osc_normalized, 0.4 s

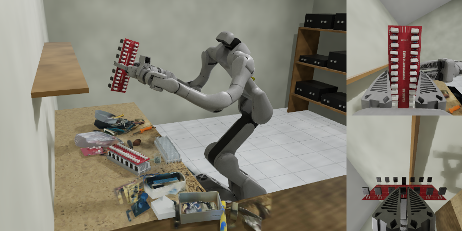R 617 -67 571, 79 53 30, 33 3 -94, 21. L 650 -23 585, 30 -95 7, -90 -31 -32, 106. Camera 980 1686 915, -32 -88 -34, -94 34 0

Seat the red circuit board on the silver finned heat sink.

[-0.030, -0.129, -0.321, 0.425, 0.137, -0.026, 1.00, -0.013, -0.159, -0.276, 0.421, 0.139, -0.032, -0.09]
